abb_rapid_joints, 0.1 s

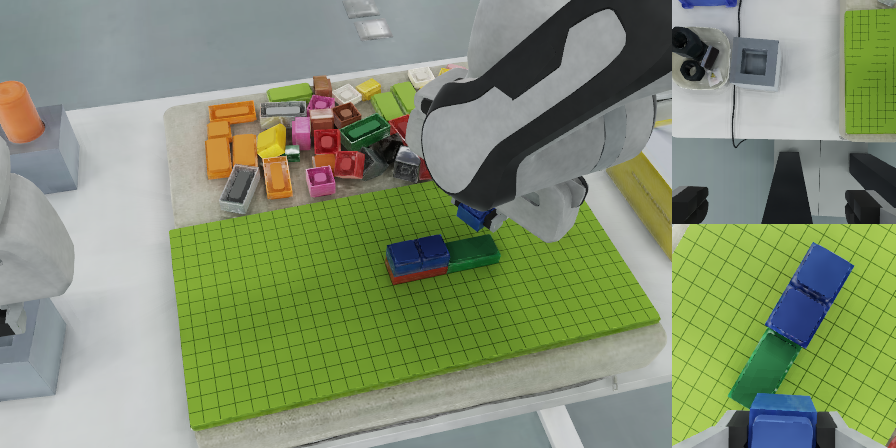R joints -16 14 18 -139 -8 151 -67, 489 -217 66, -1 1 -100, 85 52 0, 32. L joints 0 -37 0 -159 1 121 44, 328 251 245, -1 2 -100, 0 -100 -2, 78. Camera 60 41 621, 62 -14 -78, -22 -98 0
T_ROB_R: MoveAbsJ [-15.6,13.5,18.5,-139.0,-8.2,151.4,-66.7], vmax, fine, tool0;
T_ROB_R: g_MoveTo 31.5;
T_ROB_L: MoveAbsJ [0.2,-37.4,-0.4,-159.2,0.9,120.9,44.4], vmax, fine, tool0;
T_ROB_L: g_MoveTo 77.7;

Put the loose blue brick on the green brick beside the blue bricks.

T_ROB_R: MoveAbsJ [-13.9,9.9,18.1,-143.8,-6.4,152.9,-54.5], vmax, fine, tool0;
T_ROB_R: g_MoveTo 0.0;
T_ROB_L: g_MoveTo 78.0;
